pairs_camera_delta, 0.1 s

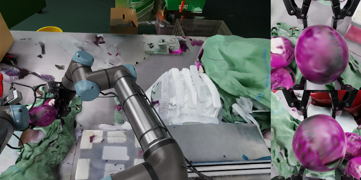R -353 101 826, -53 71 47, -48 -70 53, 53. L -445 134 785, 28 45 85, 48 70 -53, 52. Camera 902, 8 -63 -77

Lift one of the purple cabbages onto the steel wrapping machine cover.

R: position x=+66 y=+0 z=-33 rotation rx=-0.4 ry=+2.1 rz=+3.3 grip=-1 | L: position x=+72 y=-10 z=-24 rotation rx=+0.1 ry=+3.3 rz=+3.1 grip=+1
